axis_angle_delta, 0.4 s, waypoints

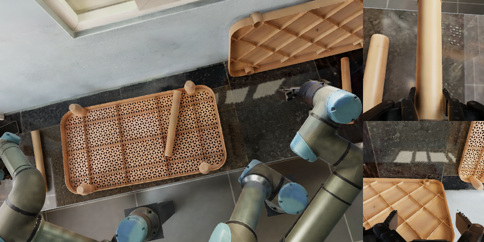R 377 -383 540, 47 1 -88, -1 100 1, 87. L 352 953 64, -28 -2 -96, -7 100 0, 40. Camera 140 -49 1546, 20 7 -98, -21 -97 -11

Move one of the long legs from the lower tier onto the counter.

right position: 0.0 0.0 0.0; gripper: 8.8
left position: 0.0 0.0 -0.9; rotation: -0.14 0.61 -0.78 0.1; gripper: 0.1
